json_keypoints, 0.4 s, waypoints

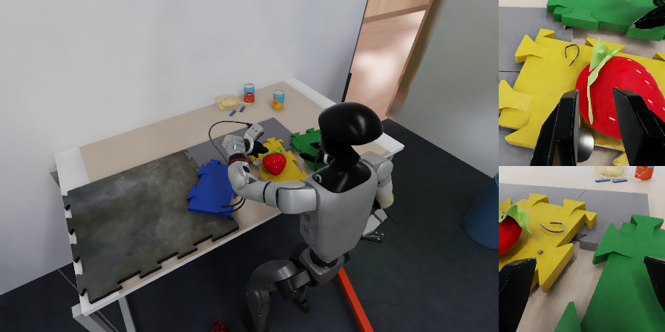R 318 -173 64, 92 36 -18, 36 -93 -2, 83. L 364 8 110, 7 -85 -52, -100 -9 2, 26. Camera -354 467 828, 63 -35 -69, -48 -88 0
{"right": {"points": [208.3, -216.1, 85.3, 299.5, -124.9, 64.9, 336.8, -221.1, 62.7]}, "left": {"points": [356.1, 109.7, 172.8, 341.1, 5.7, 110.4, 386.8, 9.9, 109.2]}}

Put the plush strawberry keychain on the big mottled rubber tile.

{"left": {"points": [359.4, 90.8, 148.6, 345.9, -12.6, 85.2, 390.6, -8.1, 84.3]}}
